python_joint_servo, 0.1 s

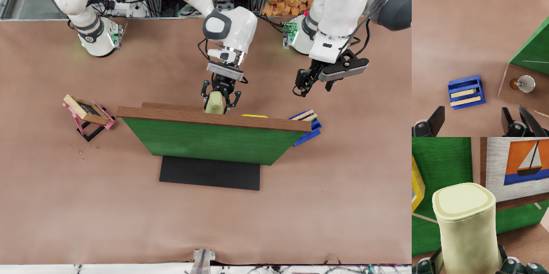R joints -65 -81 98 -85 25 123 74, 475 48 221, 76 -31 -57, -37 -93 2, 68. L joints -94 -43 56 -132 52 106 -71, 467 371 342, 28 11 -95, 22 -97 -5, 75. Camera 870 30 1042, -34 -1 -94, 0 100 -2
right.servo_j([-1.135, -1.414, 1.711, -1.484, 0.442, 2.153, 1.290])
right.gripper.move(0.068)
left.servo_j([-1.639, -0.749, 0.971, -2.305, 0.902, 1.856, -1.245])
left.gripper.move(0.075)

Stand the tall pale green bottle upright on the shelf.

right.servo_j([-1.242, -1.412, 1.723, -1.350, 0.438, 2.135, 1.306])
right.gripper.move(0.028)
